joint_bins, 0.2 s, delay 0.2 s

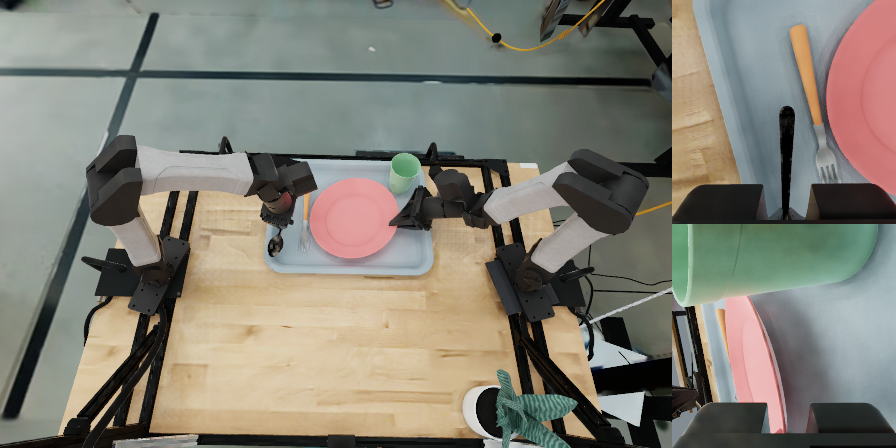R joints -52 94 25 29 -16 74, 146 -133 59, 24 75 -62, -14 -60 -78, 3. L joints 37 101 71 -52 -12 -55, 117 160 88, 24 -5 -97, -23 -97 -1, 4. Camera -265 35 927, 43 -2 -90, 1 -100 2

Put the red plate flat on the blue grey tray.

127 129 128 129 127 128 0 134 142 124 147 127 127 0
